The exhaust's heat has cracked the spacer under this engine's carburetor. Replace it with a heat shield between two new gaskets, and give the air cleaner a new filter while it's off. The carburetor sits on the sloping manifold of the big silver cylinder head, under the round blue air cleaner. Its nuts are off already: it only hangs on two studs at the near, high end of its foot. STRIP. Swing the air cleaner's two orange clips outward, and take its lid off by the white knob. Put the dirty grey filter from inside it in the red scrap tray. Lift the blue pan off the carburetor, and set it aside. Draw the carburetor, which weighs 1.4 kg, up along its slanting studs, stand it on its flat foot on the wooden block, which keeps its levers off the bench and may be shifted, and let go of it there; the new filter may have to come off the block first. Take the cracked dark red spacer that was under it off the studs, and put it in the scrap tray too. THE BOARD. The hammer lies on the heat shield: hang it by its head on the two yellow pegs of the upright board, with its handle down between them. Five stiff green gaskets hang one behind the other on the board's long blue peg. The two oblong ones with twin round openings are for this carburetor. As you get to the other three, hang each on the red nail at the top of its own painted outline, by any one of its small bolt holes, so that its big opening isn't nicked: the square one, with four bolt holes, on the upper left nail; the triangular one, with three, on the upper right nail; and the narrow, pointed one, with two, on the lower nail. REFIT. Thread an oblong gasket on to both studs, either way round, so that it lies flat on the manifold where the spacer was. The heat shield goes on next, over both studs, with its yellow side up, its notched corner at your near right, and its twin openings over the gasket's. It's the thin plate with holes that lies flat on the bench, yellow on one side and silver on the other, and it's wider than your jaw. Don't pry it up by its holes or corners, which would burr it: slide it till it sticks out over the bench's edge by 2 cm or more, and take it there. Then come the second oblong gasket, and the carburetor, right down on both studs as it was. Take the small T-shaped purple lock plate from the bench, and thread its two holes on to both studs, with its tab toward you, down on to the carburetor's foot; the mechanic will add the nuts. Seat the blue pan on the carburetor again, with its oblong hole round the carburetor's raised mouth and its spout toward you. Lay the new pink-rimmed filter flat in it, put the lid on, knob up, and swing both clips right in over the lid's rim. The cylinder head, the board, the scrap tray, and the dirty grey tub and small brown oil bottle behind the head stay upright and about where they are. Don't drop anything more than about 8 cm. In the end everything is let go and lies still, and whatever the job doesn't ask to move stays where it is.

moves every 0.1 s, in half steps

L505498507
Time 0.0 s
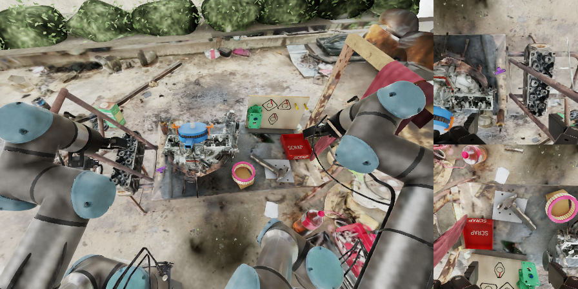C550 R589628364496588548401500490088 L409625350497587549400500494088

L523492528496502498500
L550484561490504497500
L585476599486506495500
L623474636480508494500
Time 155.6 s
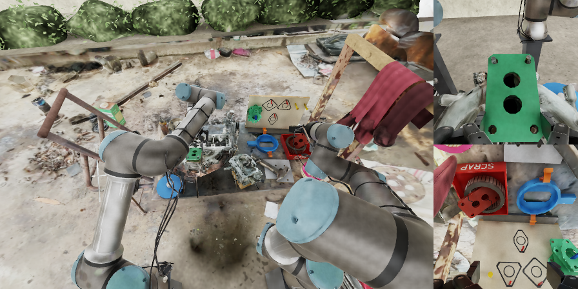C550 R600664411500564577400500500084 L470692396500566425400502502070

L500506498
L500502498500500500514
L500502500500500500513
L500500500500500500513
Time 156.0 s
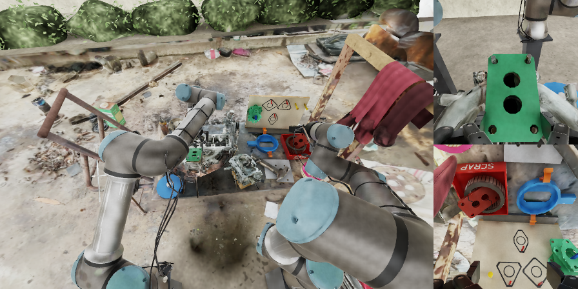C550 R600664411500564577400500500084 L470692395500566425400502502070

L500500500500500500513
L500500500500500500512
hold
hold
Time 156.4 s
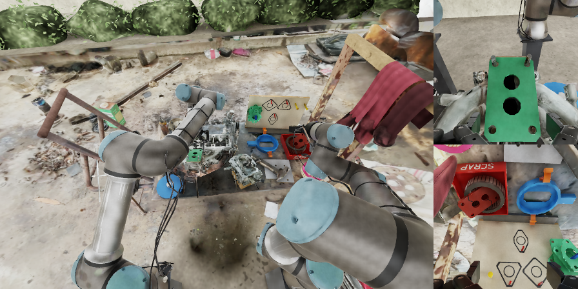C550 R600664411500564577400500500084 L470692396500566425400502502083

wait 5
L499492508
L500486516
L500478522
L499474526
L499476514
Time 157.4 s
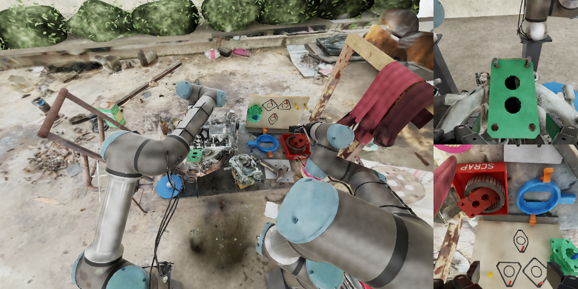C550 R600664411500564577400500500084 L470690397500566425400502502082

L500478502
L499486494
L499492490
L499494490
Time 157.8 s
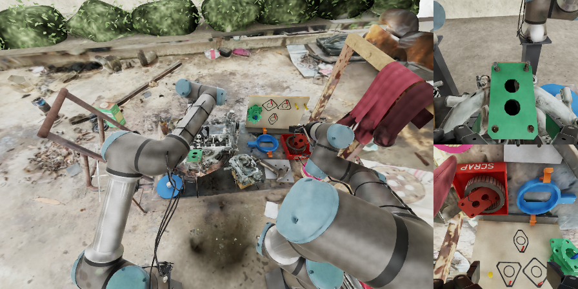C550 R600664411500564577400500500084 L470688397500566425400502502082

L501496490
L501498492
L501500492
L501500492
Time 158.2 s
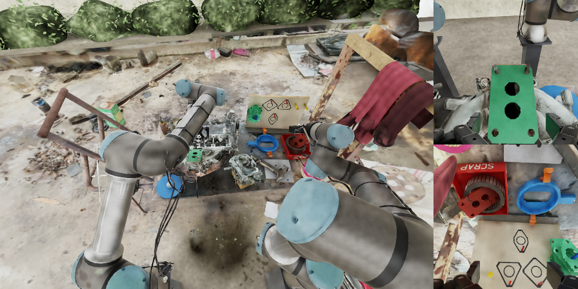C550 R600664411500564577400500500084 L470687396500566425400502502082

L501500492
L501500492
L501500492
L501500492
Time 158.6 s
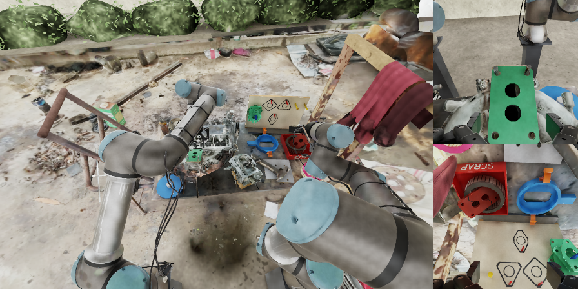C550 R600664411500564577400500500084 L470687395500566425400502502082

L501500494
hold
hold
hold
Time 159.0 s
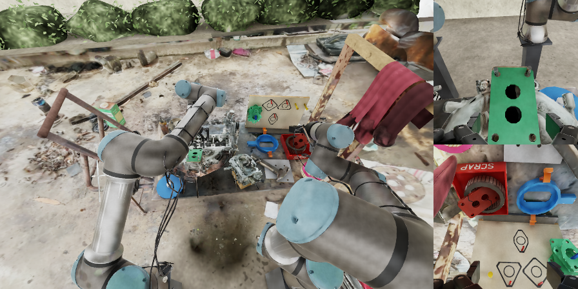C550 R600664411500564577400500500084 L470687395500566425400502502082

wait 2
L498496502502500498500
L492490503508502497500
L483478506517502492500
L471462507527504487500
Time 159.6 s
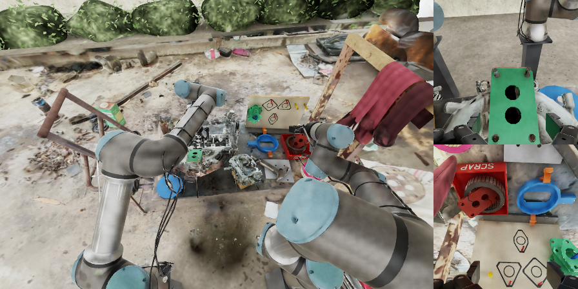C550 R600664411500564577400500500084 L470686395500568427400503503082

L457446510540506482500
L443430509552508479500
L431416505563510476500
L422404500571512475500
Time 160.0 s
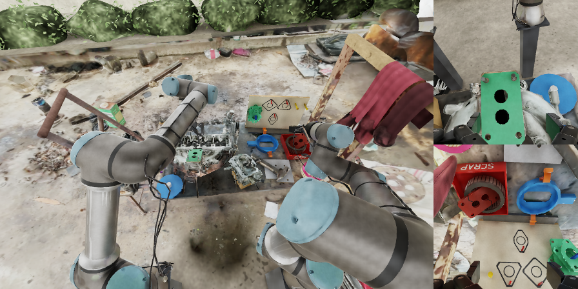C550 R600664411500564577400500500084 L464679396505581442401511507082

L412394494579512475500
L405386487585514476500
L398382476590514479500
L393380466592514481500
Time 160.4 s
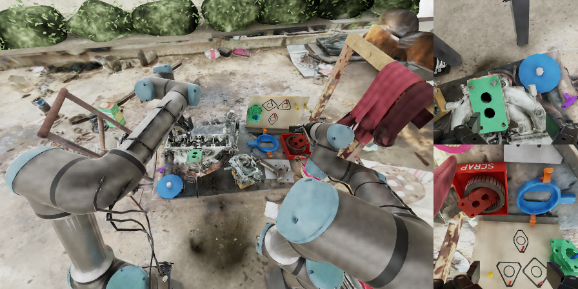C550 R600664411500564577400500500084 L454665395512595472403517518082

L390382453594512483500
L391386443594510487500
L394392435591510491500
L398402430587508494500
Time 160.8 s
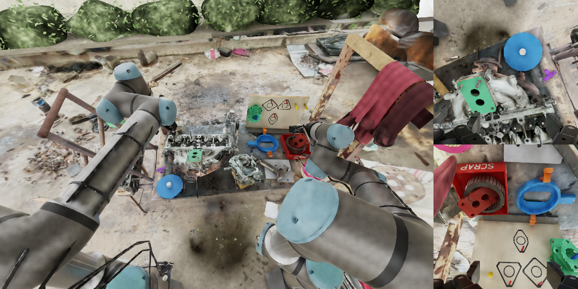C550 R600664411500564577400500500084 L441651389518598510405514529082

L407412427579506498500
L417426428570504499500
L428440433560502500500
L441454444550502501500
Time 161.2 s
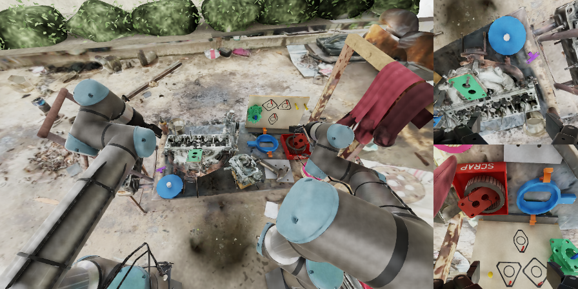C550 R600664411500564577400500500084 L431642380519590538406506534082

L456468458536500501500
L470480473524500502500
L481488484514500501500
L491494493506500501500
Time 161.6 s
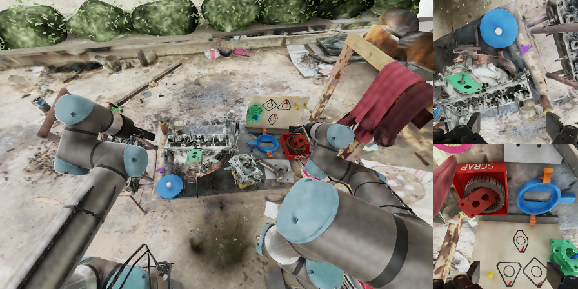C550 R600664411500564577400500500084 L427638376519585549406501535082

L494498497
L496500500
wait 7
R493502511
R472510539500502498500
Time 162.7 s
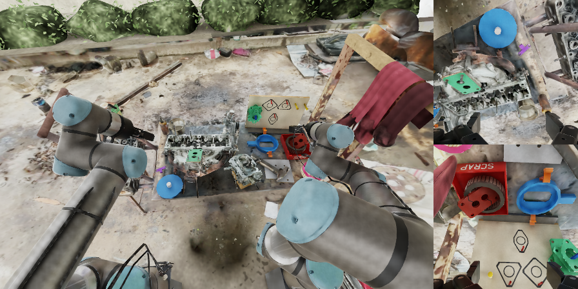C550 R600665411500564576400500500084 L426638376519585550406501535082

R436524582500504496500
R391540626502506496500
R340558659506510497500
R292572673512510497500
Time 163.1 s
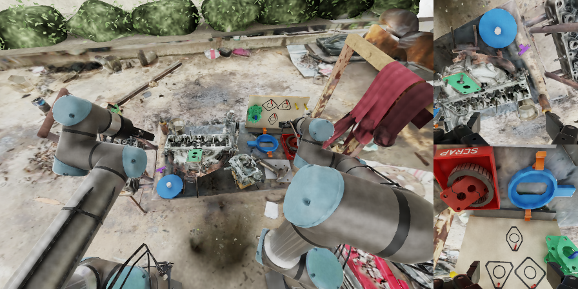C550 R589669424503564577400502503084 L426638376519585550406501535082

R324560636512508499500
R306564620514508501500
R310562594516508504500
R334554572514506503500
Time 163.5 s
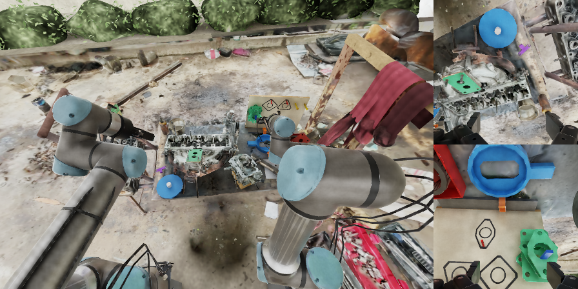C550 R566676440506560580400501506084 L426638376519585550406501535082

R379540549510504503500
R423526527506502503500
R458514514
R479506506
